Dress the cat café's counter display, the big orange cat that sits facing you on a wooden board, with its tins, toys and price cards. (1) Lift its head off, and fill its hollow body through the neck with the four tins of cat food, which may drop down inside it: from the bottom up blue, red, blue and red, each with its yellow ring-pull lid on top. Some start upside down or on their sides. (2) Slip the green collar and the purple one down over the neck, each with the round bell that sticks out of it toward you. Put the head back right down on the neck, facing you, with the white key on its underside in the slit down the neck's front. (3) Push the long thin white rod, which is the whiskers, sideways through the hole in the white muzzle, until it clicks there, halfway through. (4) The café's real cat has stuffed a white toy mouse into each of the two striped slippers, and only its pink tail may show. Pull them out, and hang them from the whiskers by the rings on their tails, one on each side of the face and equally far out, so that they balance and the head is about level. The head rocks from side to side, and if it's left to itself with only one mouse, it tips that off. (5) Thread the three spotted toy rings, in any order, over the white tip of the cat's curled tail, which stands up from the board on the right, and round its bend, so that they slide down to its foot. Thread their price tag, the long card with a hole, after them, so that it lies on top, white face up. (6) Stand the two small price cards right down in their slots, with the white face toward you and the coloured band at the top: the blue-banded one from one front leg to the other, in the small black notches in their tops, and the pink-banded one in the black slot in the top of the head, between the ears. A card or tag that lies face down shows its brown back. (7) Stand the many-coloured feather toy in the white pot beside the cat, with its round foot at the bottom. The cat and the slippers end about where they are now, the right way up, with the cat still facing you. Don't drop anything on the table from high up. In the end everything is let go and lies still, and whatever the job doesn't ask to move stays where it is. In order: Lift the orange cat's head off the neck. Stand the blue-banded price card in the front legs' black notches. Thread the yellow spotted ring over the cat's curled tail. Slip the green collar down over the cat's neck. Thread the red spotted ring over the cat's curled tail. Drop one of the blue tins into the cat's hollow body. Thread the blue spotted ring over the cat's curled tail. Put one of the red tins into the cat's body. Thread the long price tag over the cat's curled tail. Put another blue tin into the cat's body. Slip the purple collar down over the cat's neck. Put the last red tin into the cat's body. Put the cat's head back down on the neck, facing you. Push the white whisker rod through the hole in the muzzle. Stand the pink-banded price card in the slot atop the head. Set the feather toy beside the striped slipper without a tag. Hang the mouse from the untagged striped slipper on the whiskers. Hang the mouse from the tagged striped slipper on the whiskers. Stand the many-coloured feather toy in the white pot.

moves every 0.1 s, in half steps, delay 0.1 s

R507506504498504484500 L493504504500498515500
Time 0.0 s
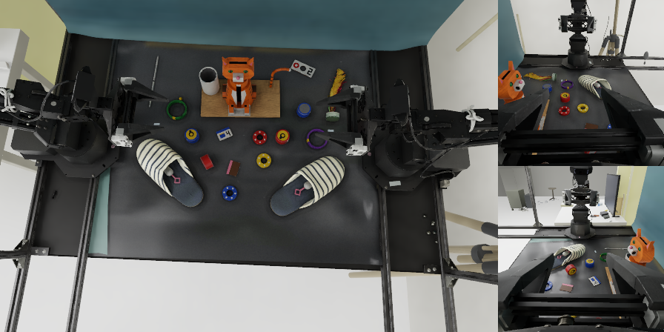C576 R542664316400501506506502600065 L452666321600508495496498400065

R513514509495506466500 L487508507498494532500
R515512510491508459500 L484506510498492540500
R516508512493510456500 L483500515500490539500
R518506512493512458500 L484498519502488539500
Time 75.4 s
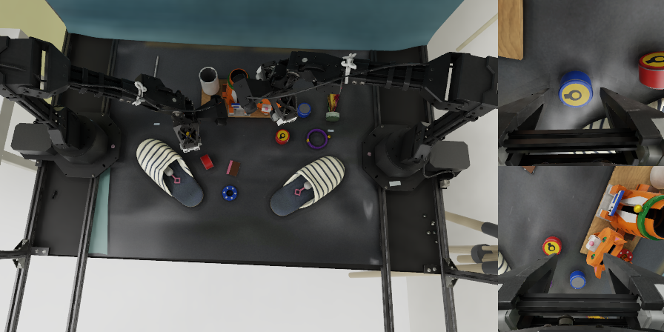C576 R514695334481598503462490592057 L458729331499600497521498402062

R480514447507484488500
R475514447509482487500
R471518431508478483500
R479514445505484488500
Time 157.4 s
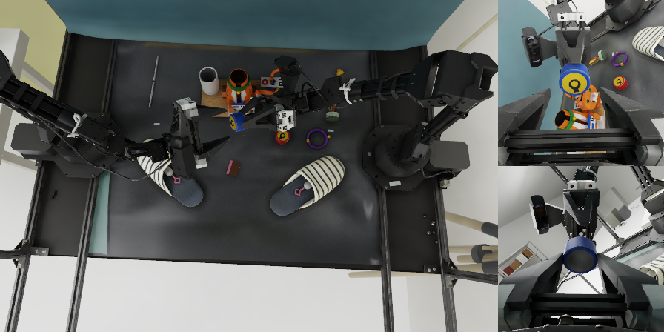C576 R498670318410475463457571556041 L489669316587530538508569428061

L519498507
L517500508
L517498508
L517496508
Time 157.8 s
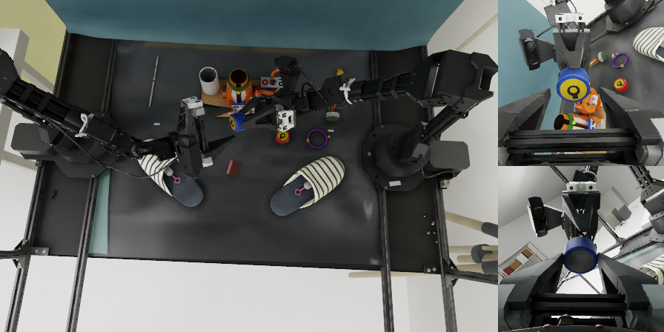C576 R498670318410475463457571556041 L492670317588530538508569428061

L511496503
L507494502
L502494501
L502494501
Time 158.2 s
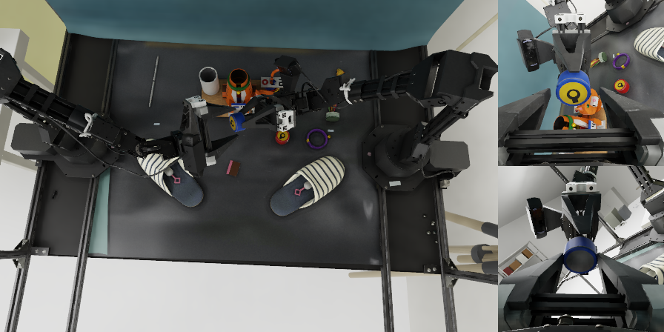C576 R498670318410475463457571556041 L493670317588530538508569428061

L502494501
L502494501
L502496501
hold
hold
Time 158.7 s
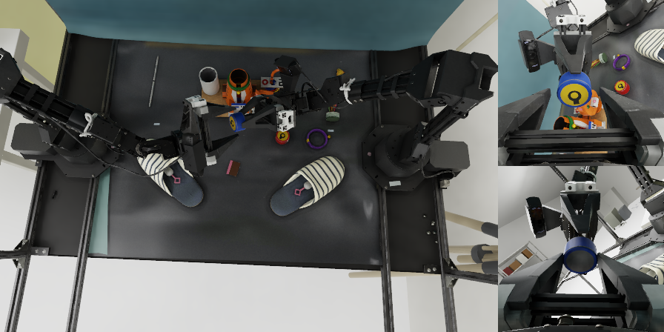C576 R498670318410475463457571556041 L493670317588529538508569428061

hold
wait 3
L500500500500500500467
L500500500500500500467
L500500500501500502480
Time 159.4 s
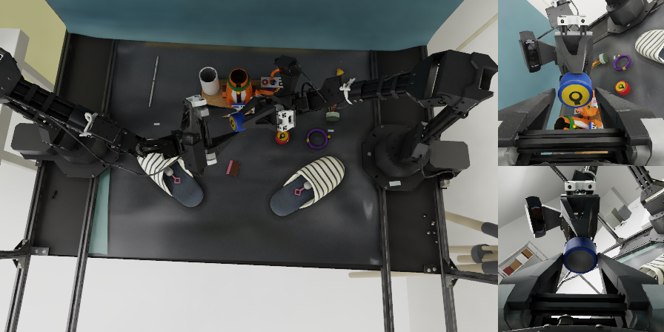C576 R498670318410475464457571556041 L493670317588529538508569428041

L498502501501500502488
L498500501500500500488
L498500501500500500488
R500500500500500500517
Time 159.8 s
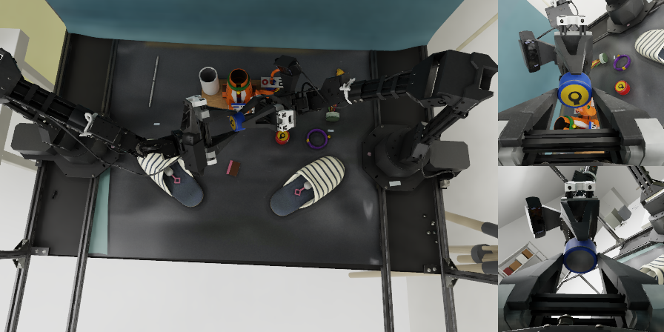C576 R498670318410475464457571556041 L493670317588529538508569428041

R500500500500500500517
R500502500500500500512
hold
hold
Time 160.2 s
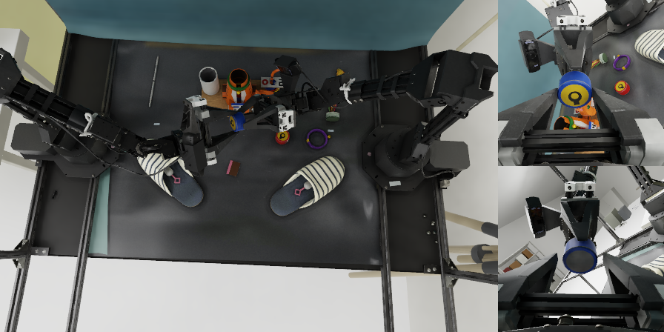C576 R498670318410474464457571556057 L493670317588529538508569428041

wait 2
R526506514 L488496493
R552512525500502500500 L474492486
R569516535508498500500 L459488478
R572520537516492500500 L451488470
R557524526527484499500 L465494476
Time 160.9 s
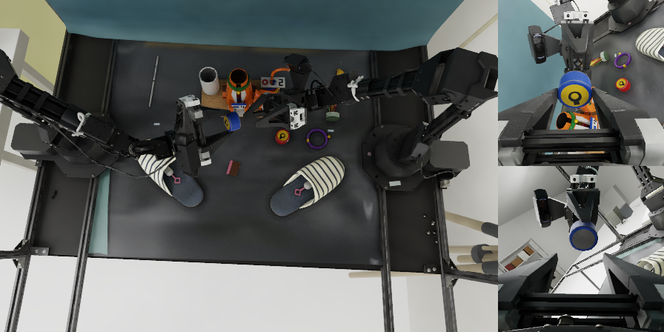C576 R509673322412477458454567558057 L487667315587529539509569428041

R540528518532478498500 L482502486
R532528510535472499500 L494504493
R529528509537472498500 L497506495
R530530511537472498500 L495506514490496511490
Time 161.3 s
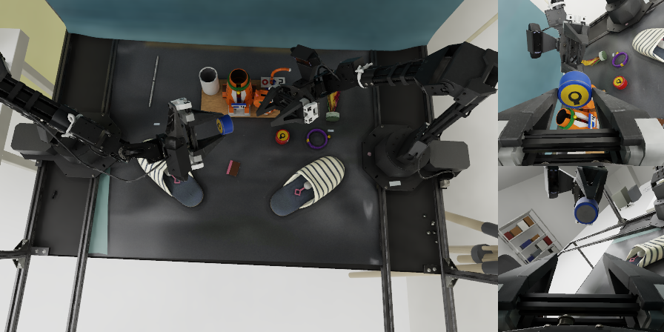C576 R515677323421488440444554563057 L485668315587530539508569428041

R528532513537474498500 L494508533479488522490
R529532515537474498500 L503512549470482529490
R529530517534474497500 L509512556468478527490
R527530518534474497495 L514514554466480528490
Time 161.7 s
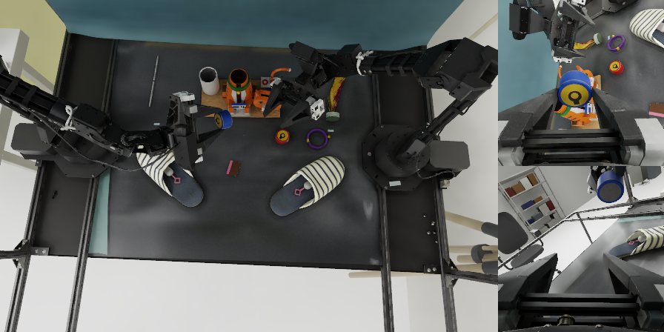C576 R520682325433504426433540562056 L485670323576551541503559420041

R527530518535474499495 L518516551466480528490
R527532518537474498493 L520516551466480528490
R529534517537474498495 L520516551466480528490
R528532519536476497493 L520516553468480527490
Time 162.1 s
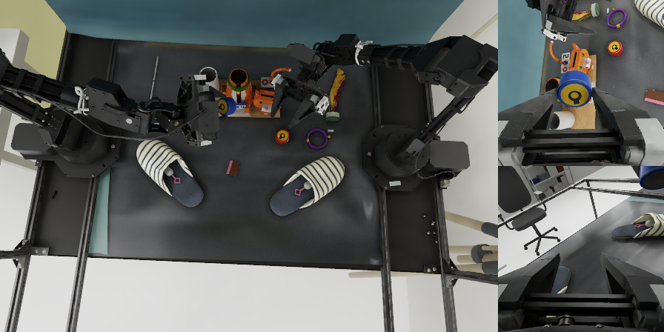C576 R525687327447522418422527557048 L487674332559571538503545411041

R528532519534476497495 L518516553468480529490
R526530520535476499493 L518514553468480529490
R528532519535476499495 L518512553468480527490
R527532518535476499493 L518512553468480527490
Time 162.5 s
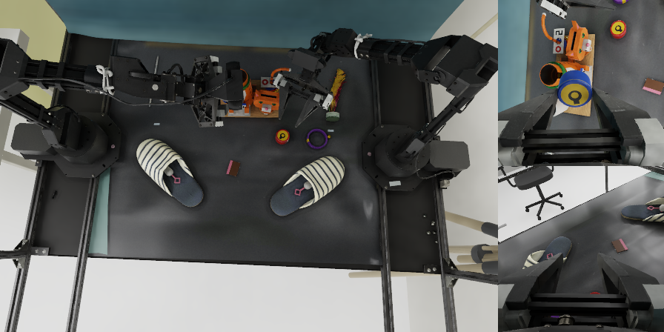C576 R531692329462540417413516547039 L490677341539587529506529405041

R525530516537476498495 L516512554470480527490
R524528514537476500493 L516510554470480527490
R524526512539474500495 L516508554470480527490
R524528512539474500493 L513510557470480527490
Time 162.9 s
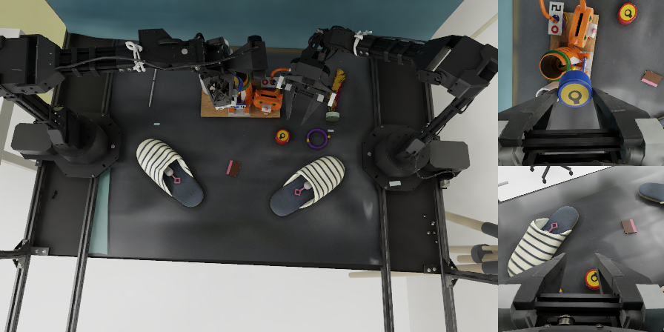C576 R536697331476558422406507535031 L492680350518597516513514402041

R524528512537474500495 L511508557470480527490
R522528513537474500495 L509506558470482527490
R522526513537474500500 L510504555472482526490
R520526513540476502500 L509526543481488515490
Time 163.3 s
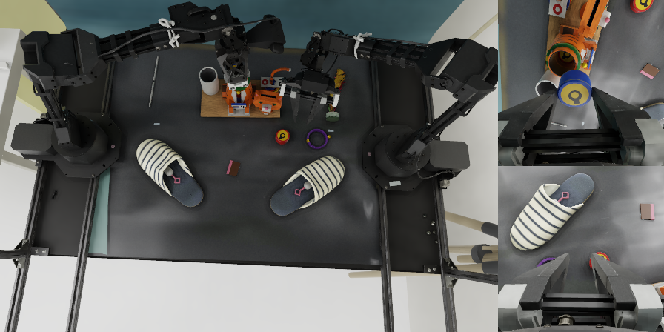C576 R540702333489574434402501518026 L493683360498600500523501403041

R522528511540476502500 L509546527491494504490
R525532508537474500500 L511534511
R527534507537474498500 L507514502
R524536506537474498500 L504500501
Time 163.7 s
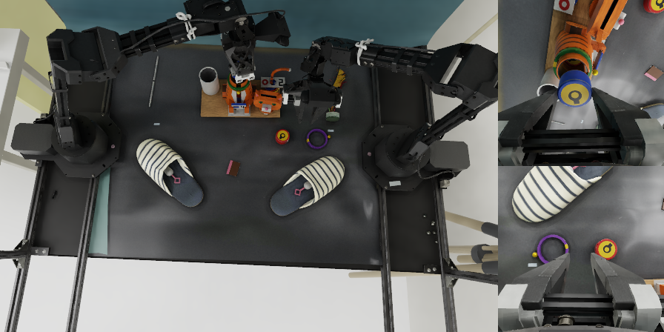C576 R543706334497586449400499503025 L494688363497600498525499403041

R522536505537474500500 L502498499
R521538503537474498500 L504498501
R517534502535476499500
R511526501525484500500 L502496501
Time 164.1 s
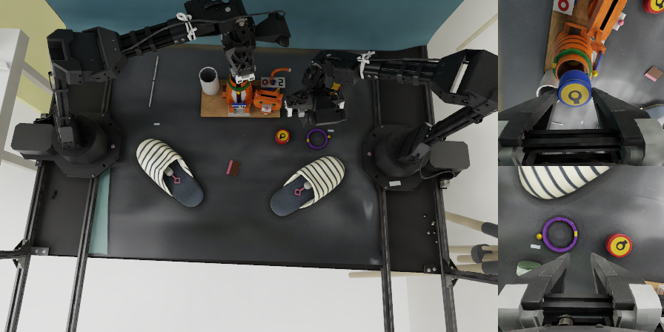C576 R546711334505595469401500486025 L494689363497600498524499403041

R506522498513494501500 L501496502
R503522495 L501496502
R500520494 L501496502
R500520494
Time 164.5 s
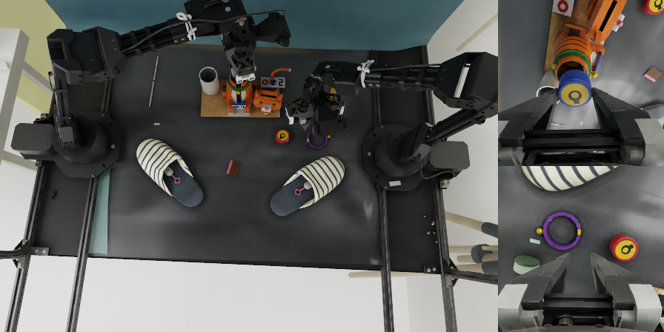C576 R547714333505597475402500481025 L495689363498600498524498403041

R500522492
R502524491
R502522491 L501496502
R501516496
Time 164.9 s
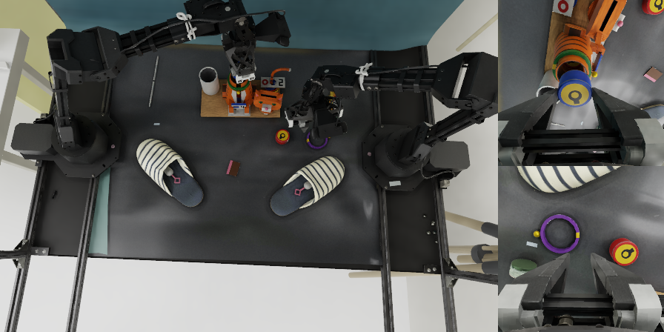C576 R547716332505597475402500481025 L495689363498600498524498403041

R501512498
R501510498
R501508498
R501508498
R501508498
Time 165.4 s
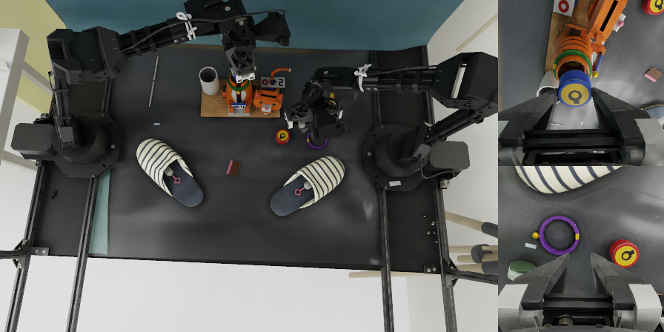C576 R546717332505597475402500482025 L495689363498600498525498403041

R501508498
R501504498
hold
hold
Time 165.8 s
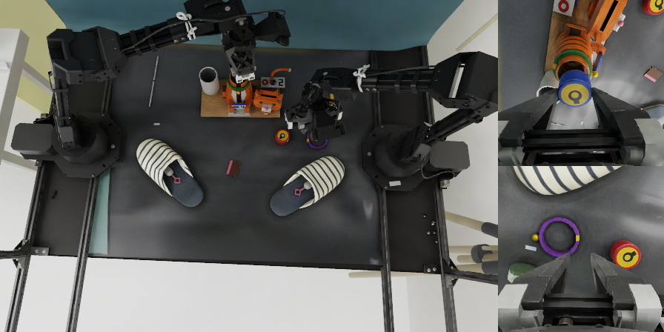C576 R547718332505597475402501483025 L495689363498600498525498403041

hold
R503520497 L497516503
R509536494 L495530505500502500490
R511540493 L493538504
R507528494 L493526504
R503522495 L494514502
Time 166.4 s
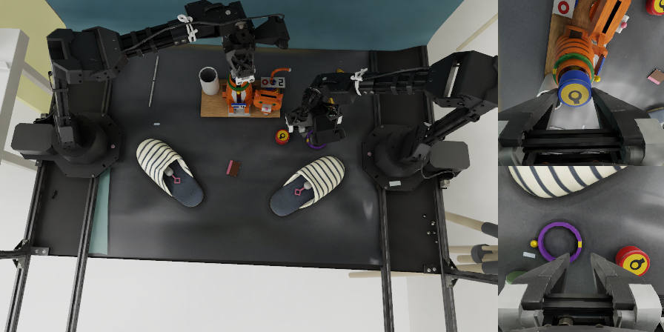C576 R548724331505597475401501484025 L494693364498600498524498403041

R503522495 L496506499
R502520493 L496504499
R502518493 L494506500
R503516495 L496506499
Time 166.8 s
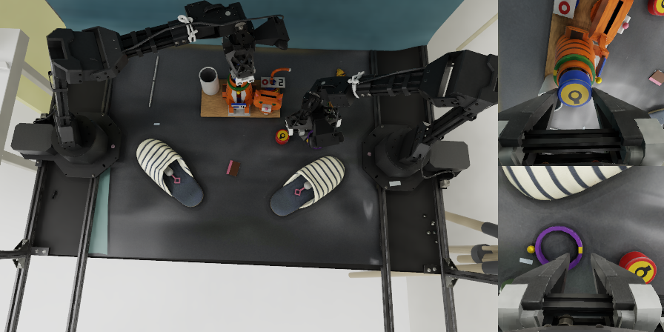C576 R548727330505597475401501484025 L494694364498600498524498403041

R501516496 L496504499
R501516496
R501512496
R501506498
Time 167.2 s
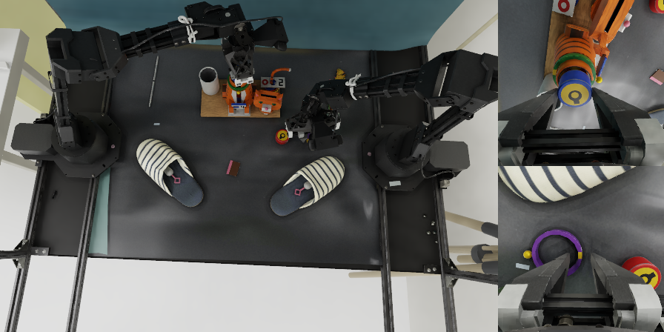C576 R548730329505597475401501484025 L494694364498600498524498403041

hold
hold
hold
hold
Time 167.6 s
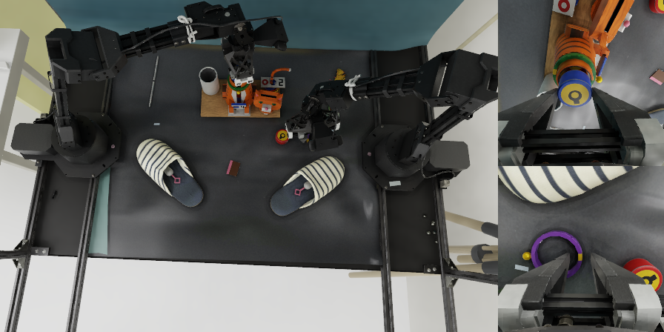C576 R549730329505597475401501483025 L494694364498600498524498403041

hold
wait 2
L500506500
L500512500
L502510499
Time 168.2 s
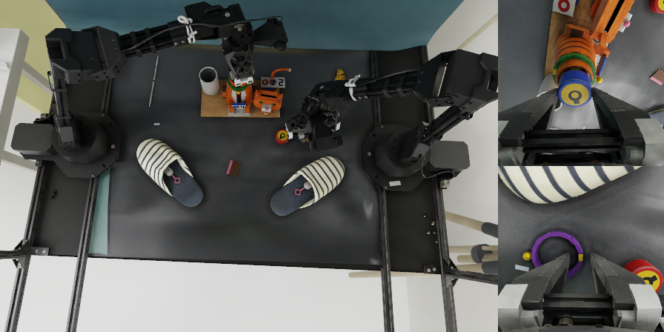C576 R549730329505597474401501483025 L494695364498600498524498403041

L500512500
L500516500
L500514500
L501510502
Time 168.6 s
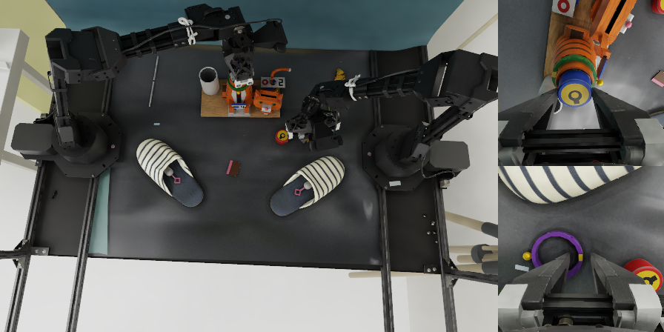C576 R549730329505597474401501483025 L494696364498600498524498403041

L501508502
L500506500
L500506500
L500506500
L500506500
L500504500
hold
L500504500
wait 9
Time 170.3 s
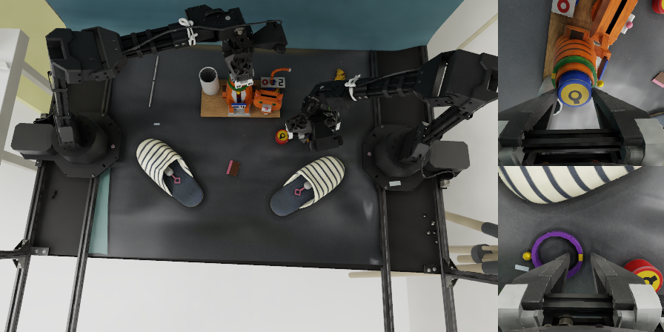C576 R549730329505597474401501483025 L494697364498600498524498403041

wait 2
R500500500499502498474 L500500500500500500515
R500500500499502498474 L500500500500500500515
R500500500500502500488 L500500500500500500511
hold
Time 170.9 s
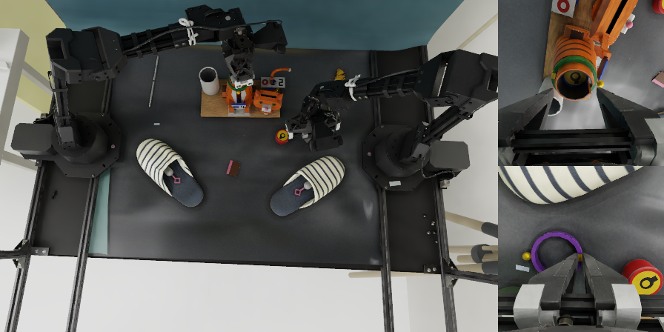C576 R549730329505597474401501483004 L494697364498600498524498403055

hold
hold
hold
R490468509501510502496 L499462488503498495500
R481434515502520506496 L496426476504496491500
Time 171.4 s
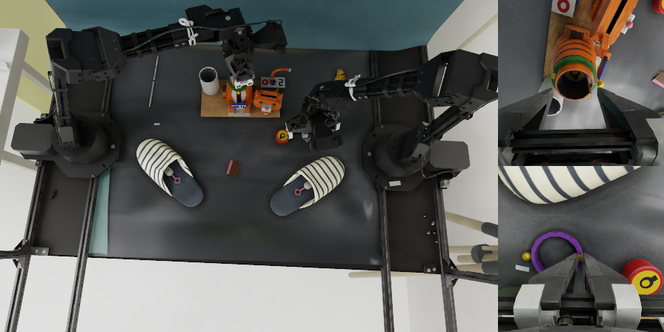C576 R549729329505596474401502485004 L494697364497600498524498403055

R469418525502532508496 L482434455505492488500
R466420530502540506496 L472456441507488486500
R465434532499544502496 L464486433507486488500
R463442531498544501496 L460500434505486488500
